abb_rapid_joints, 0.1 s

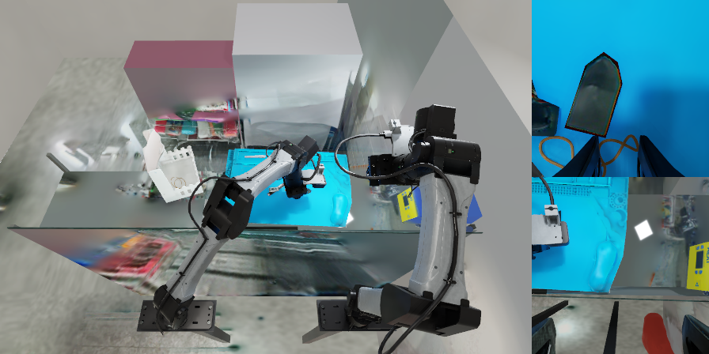R joints -12 78 100 -85 -7 -12, 275 -289 306, 46 2 -89, 3 -100 -1, 80. L joints -41 145 129 -66 7 40, 383 -105 16, 3 -17 -98, -99 -16 0, 25. Camera -104 0 886, 54 0 -84, 0 -100 0
T_ROB_R: MoveAbsJ [-12.1,77.7,100.0,-85.4,-6.7,-12.3], vmax, fine, tool0;
T_ROB_R: g_MoveTo 79.8;
T_ROB_L: MoveAbsJ [-40.7,145.1,129.0,-66.0,6.6,39.7], vmax, fine, tool0;
T_ROB_L: g_MoveTo 25.2;

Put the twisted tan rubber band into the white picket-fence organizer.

T_ROB_R: g_MoveTo 79.6;
T_ROB_L: MoveAbsJ [-40.5,140.4,128.8,-65.9,6.3,39.8], vmax, fine, tool0;
T_ROB_L: g_MoveTo 21.4;
